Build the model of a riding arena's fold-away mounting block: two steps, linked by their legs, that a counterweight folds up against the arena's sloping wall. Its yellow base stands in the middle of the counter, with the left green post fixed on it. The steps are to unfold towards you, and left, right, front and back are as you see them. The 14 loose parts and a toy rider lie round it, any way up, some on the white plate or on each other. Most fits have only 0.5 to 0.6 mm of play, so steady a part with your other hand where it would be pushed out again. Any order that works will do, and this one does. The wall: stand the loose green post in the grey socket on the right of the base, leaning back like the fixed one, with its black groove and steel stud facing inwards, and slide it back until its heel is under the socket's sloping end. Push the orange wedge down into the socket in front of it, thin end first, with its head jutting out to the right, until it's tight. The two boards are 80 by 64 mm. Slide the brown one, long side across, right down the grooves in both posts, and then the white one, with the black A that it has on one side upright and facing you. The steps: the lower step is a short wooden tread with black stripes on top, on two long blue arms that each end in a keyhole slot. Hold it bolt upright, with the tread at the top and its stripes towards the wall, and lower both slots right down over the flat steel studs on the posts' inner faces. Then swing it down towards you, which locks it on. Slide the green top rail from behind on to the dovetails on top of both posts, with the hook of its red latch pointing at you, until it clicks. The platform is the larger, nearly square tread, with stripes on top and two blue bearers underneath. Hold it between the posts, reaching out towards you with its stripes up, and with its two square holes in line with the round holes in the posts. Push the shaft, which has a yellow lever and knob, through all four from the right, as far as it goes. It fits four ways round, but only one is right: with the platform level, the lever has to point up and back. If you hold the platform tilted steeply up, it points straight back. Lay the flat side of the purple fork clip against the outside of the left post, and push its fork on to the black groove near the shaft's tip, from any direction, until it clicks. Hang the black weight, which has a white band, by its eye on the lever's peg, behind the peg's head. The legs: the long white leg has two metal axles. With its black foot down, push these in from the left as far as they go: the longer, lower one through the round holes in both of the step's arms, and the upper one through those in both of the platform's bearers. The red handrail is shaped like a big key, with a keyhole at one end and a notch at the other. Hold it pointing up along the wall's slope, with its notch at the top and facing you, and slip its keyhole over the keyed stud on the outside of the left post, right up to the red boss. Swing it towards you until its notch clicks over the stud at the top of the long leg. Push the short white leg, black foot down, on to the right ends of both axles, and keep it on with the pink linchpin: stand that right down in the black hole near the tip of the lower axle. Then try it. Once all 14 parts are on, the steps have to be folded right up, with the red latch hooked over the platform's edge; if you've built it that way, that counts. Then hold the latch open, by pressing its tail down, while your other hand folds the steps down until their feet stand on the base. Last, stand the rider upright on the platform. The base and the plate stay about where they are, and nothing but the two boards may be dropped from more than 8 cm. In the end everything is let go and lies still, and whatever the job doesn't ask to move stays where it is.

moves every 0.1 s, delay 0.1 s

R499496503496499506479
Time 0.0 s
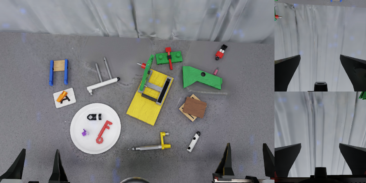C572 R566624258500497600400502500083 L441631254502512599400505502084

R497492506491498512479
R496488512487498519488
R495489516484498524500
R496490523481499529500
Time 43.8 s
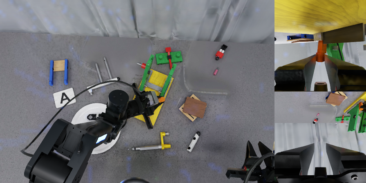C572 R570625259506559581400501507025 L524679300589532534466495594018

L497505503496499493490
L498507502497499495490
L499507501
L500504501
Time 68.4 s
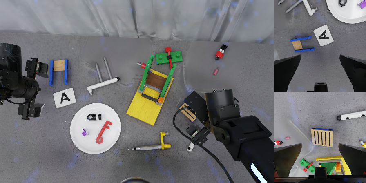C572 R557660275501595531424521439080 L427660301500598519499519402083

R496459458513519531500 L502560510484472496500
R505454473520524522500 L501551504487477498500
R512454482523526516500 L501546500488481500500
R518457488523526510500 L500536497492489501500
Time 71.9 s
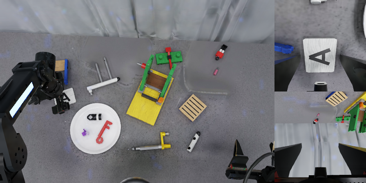C572 R570625259506559580400501507080 L428694304500600500533500406083

hold
hold
hold
hold
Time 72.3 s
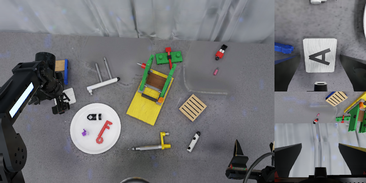C572 R570625259506559580400501507080 L428694304500600500533500406083

L500500500499500500485
L500499500499500500485
L500499500500500500491
hold
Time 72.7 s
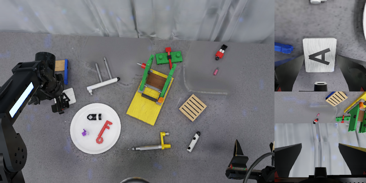C572 R570625259506559580400501507080 L428694304500600500533500406068

hold
hold
L500500501500500500460
L500500501500500500460
L500500500500500500460
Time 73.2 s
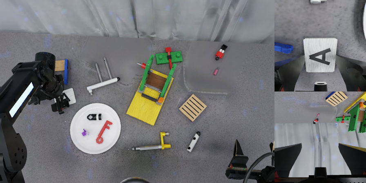C572 R570625259506559580400501507080 L427694304500600500533500406063

L500500500500500500460
L500500500500500500460
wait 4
L500486500
L500473500
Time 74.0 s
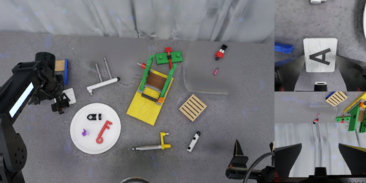C572 R570625259506559580400501507080 L428692303500600499533499406063

L507459507505502501490
L514453515510505501490
L530457527517510502490
L543464536521513502490
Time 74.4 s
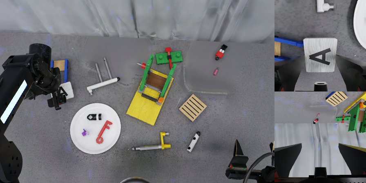C572 R570625259506559580400501507080 L431678308499599510529510405063

L552469541524515502490
L554471541525515502490
L556471538526515502490
L557469536526515501490
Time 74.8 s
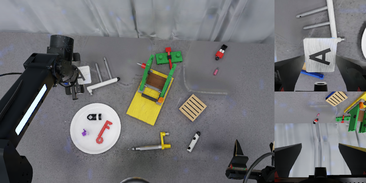C572 R570625259506559580400501507080 L452669323500593538510538408063

L559467532526514500490
L561466528525514499490
L562464523525513498490
L564463519525513497490
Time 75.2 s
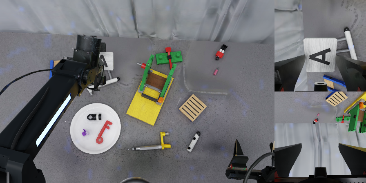C572 R570625259506559580400501507080 L474660332509578561495562422063

L565462513525512496490
L566461508524512496490
L565461502523512495490
L564461498523512494490
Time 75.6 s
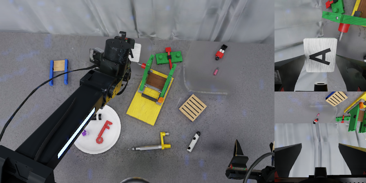C572 R570625259506559580400501507080 L499650335523559577488580442063

L559469494521511494490
L560474490518512494490
L547489490513509496490
L534502491509506498490
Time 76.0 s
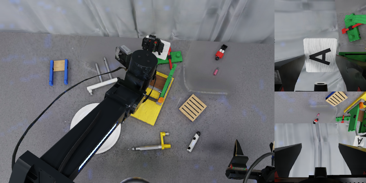C572 R570625259506559580400501507080 L520642332536541584487591461063

L515511494506503499490
L506513495504502500490
L502505499503501500490
L502497501503501499490
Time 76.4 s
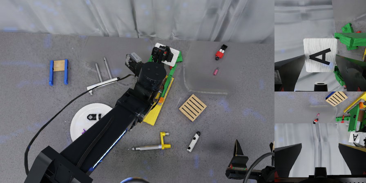C572 R570625259506559580400501507080 L523649330537540584485592463063

L503493501503501499490
L503494501503501499490
L502495501503501499490
L503494501503501499490
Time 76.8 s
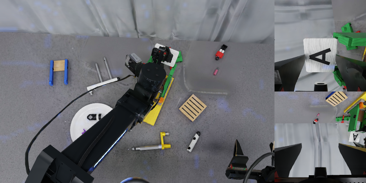C572 R570625259506559580400501507080 L523648330537538584486592464063

L502496500
L502498500
hold
hold
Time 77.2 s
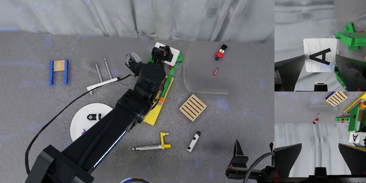C572 R570625259506559580400501507080 L523647330538537585486593466063

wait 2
L500502499499501501490
L500505499498501501490
L499507498
L499508498
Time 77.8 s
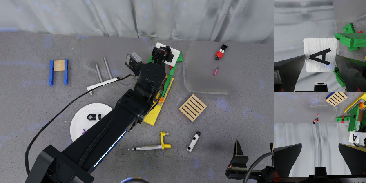C572 R570625259506559580400501507080 L524648330539538584485593465063

L499509497
L499509497
L499509497
L499510497
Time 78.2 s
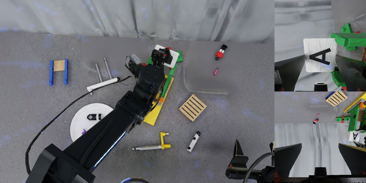C572 R570625259506559580400501507080 L523650329539538584485593465063

L499507498
L498508498
L498510497
L498512497
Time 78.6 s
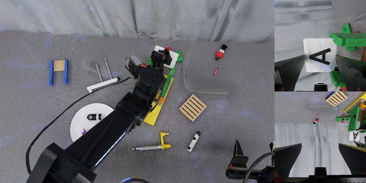C572 R570625259506559580400501507080 L523650329539536585486593467063

L498513496
L497516495497500502490
L497518495497500502490
L497518495496500502490
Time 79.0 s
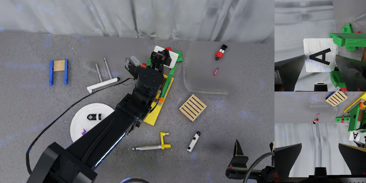C572 R570625259506559580400501507080 L523650329539534585487594468063

L497521494495500503490
L496523493495500503490
L496522494495500503490
L497521494495500503490
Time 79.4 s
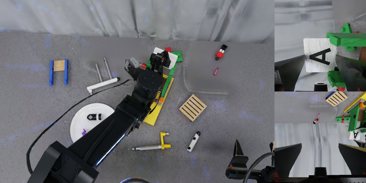C572 R570625259506559580400501507080 L522656327539537584485593466063

L498511497
L498507498
L498508498
L498508497
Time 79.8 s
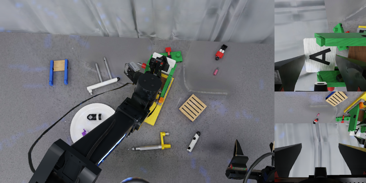C572 R570625259506559580400501507080 L522658327539539584485592464063

L499507498
L499505499
L499504499
L499504499
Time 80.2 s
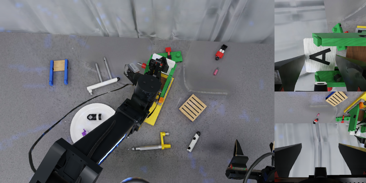C572 R570625259506559580400501507080 L522658326539538584485592465063

L499504499
L499504499
L499503499
L499503499
L499503500
L499502500
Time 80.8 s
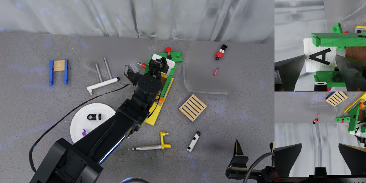C572 R570625259506559580400501507080 L522659326539539584485592464063

hold
L499501500500499500520
L499501500500499500520
L499501500500500500517
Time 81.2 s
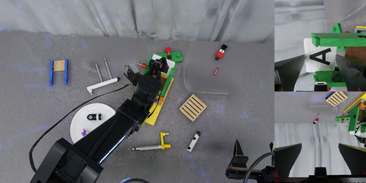C572 R570625259506559580400501507080 L521660326537540584485592463079

L501496500
L502494501
L502495501
L502495501
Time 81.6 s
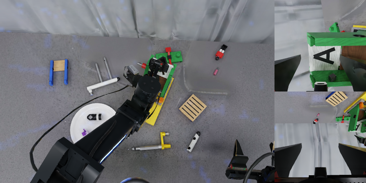C572 R570625259506559580400501507080 L521661326538540584484592463082

L502496500
L501497500
L500497501
hold
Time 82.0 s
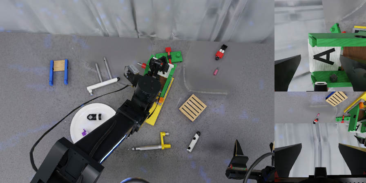C572 R570625259506559580400501507080 L522660326538539584485592464082

L498496494
L495494490
L494493490
L496496491
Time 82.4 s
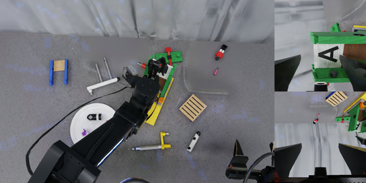C572 R570625259506559580400501507080 L520658323539539584485592464082

L496499492
L496499493
L496498494
L496498493
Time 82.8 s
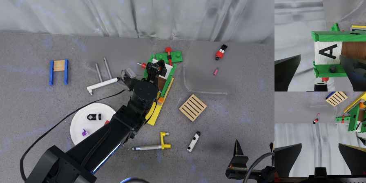C572 R570625259506559580400501507080 L519657320539539584485592464082

L496499494
L497500497
L497500499
L498501499
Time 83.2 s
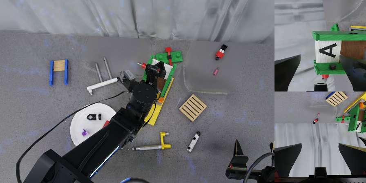C572 R570625259506559580400501507081 L519656319539538583485592465082

L498501500
L498501500
L498502500
L499502500
hold
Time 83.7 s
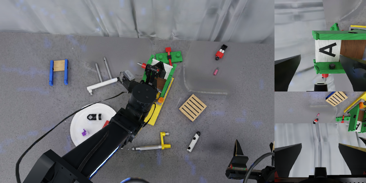C572 R570625259506559580400501507081 L518656319539539584485592465082

hold
hold
L490495497500500504500
L482489495501502509500
L467491501501503517500
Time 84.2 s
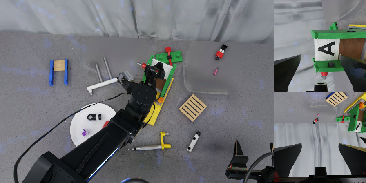C572 R570625259506559580400501507081 L514653318537541584479591465082

L455498508500504523500
L443510512498505529500
L439515513497507532500
L437517513495508532500
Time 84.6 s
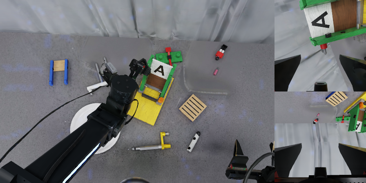C572 R570625259506559580400501507081 L496655321526552581452580464082

L437517512494509531500
L438516509493511530500
L437517507492512529500
L437518504490513526500
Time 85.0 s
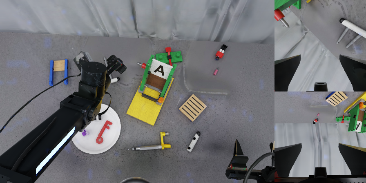C572 R570625259506559580400501507081 L470661325512566574424554464082

L437520502489513525500
L437523499488514523500
L438523497487515521500
L439524495487516519500
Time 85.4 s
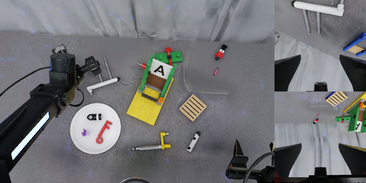C572 R570625259506559580400501507081 L446668325502579562408525471082

L440525494487516517500
L450527497489515514500
L457528500490513511500
L472529506494511507500
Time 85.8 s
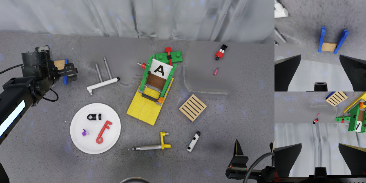C572 R570625259506559580400501507081 L424677324495586550401503483082

L482528509496508504500
L493524511499505501500
L498520512
L501512509
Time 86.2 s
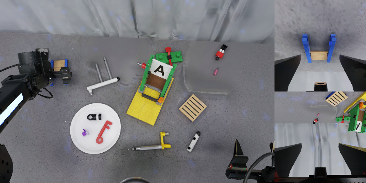C572 R570625259506559580400501507081 L419686326494588547401499490082

L502505504
L502501502
L502500502
L502501502
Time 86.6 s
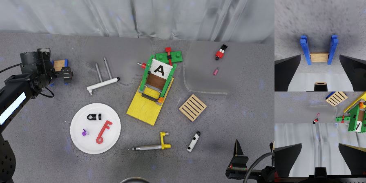C572 R570625259506559580400501507081 L419687327494588547401499490082

L502501502
hold
hold
hold
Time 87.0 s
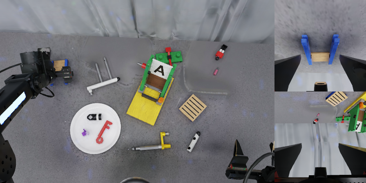C572 R570625259506559580400501507081 L419687327495588548400500491082

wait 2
L499505503
L500508505
L500510505
L500508505
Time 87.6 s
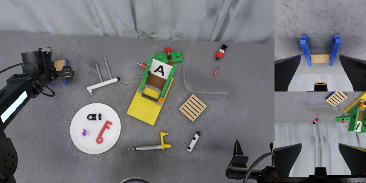C572 R570625259506559580400501507081 L419690329496588548400500491082

L500505504
L500505504
L501506504
L501507504
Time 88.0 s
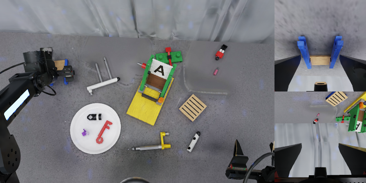C572 R570625259506559580400501507081 L419692331496588548400500491082

L501505502
L501502501
hold
hold
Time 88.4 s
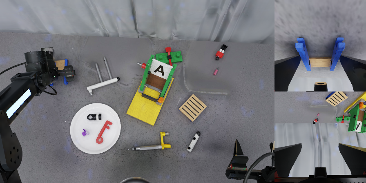C572 R570625259506559580400501507081 L419693331496588548400500491082

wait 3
L500500500500500500460
L500500500500500500460
L500500500500500500460
L500500500500500500460
